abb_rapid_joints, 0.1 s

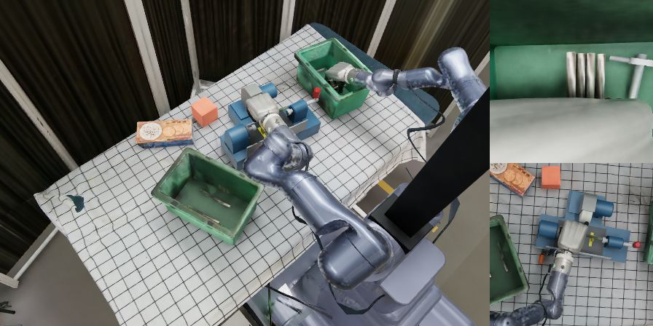R joints 40 -83 34 -60 -2 27 -85, 514 -413 28, -3 18 -98, 98 -18 -7, 8, tips -10 98 110, -28 108 139, -27 72 89, -41 85 76, -54 84 63. L joints -97 -97 -6 -76 2 62 36, 517 -59 147, 9 -44 -89, 92 -31 24, 9, tips -1 102 105, 17 116 133, 22 85 85, 38 88 75, 62 88 84. Camera -26 490 1081, 41 -34 -85, -63 -77 0
T_ROB_R: MoveAbsJ [39.6,-83.1,34.1,-60.2,-1.9,26.9,-85.3], vmax, fine, tool0;
T_ROB_R: g_MoveTo 8.1;
T_ROB_R: Set_thumb [-10.2,98.3,109.8];
T_ROB_R: Set_index [-27.7,108.5,139.1];
T_ROB_R: Set_middle [-27.2,71.7,88.6];
T_ROB_R: Set_ring [-41.1,84.5,76.3];
T_ROB_R: Set_little [-54.3,83.9,62.7];
T_ROB_L: MoveAbsJ [-96.8,-97.4,-6.4,-75.7,1.9,61.6,36.1], vmax, fine, tool0;
T_ROB_L: g_MoveTo 8.8;
T_ROB_L: Set_thumb [-0.9,101.8,104.7];
T_ROB_L: Set_index [17.3,116.2,133.3];
T_ROB_L: Set_middle [22.0,85.1,84.9];
T_ROB_L: Set_ring [37.7,88.2,75.0];
T_ROB_L: Set_little [62.1,88.0,84.3];

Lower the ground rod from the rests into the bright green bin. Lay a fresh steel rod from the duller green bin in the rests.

T_ROB_R: g_MoveTo 0.0;
T_ROB_R: Set_thumb [-10.4,98.0,110.6];
T_ROB_R: Set_index [-27.8,109.1,139.4];
T_ROB_R: Set_ring [-41.0,84.5,76.3];
T_ROB_R: Set_little [-54.3,83.9,62.8];
T_ROB_L: MoveAbsJ [-96.7,-97.5,-6.3,-75.6,1.9,61.6,36.1], vmax, fine, tool0;
T_ROB_L: g_MoveTo 0.0;
T_ROB_L: Set_middle [21.9,85.1,84.8];
T_ROB_L: Set_ring [37.6,88.2,74.9];
T_ROB_L: Set_little [62.1,88.0,84.4];
